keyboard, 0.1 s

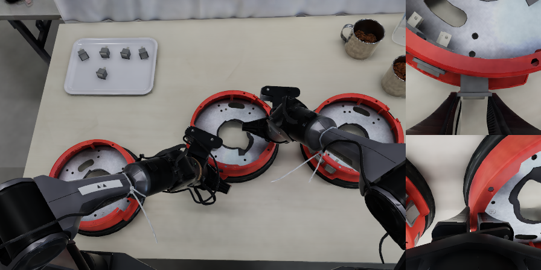R 126 790 331, 3 96 27, -99 0 11, 8. L -52 787 233, 15 95 26, 87 -1 -49, 24. Camera 853, -6 92 39, 100 7 0

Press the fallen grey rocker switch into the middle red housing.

R> x8 L> f1 w1 i1 e1 l1 x7
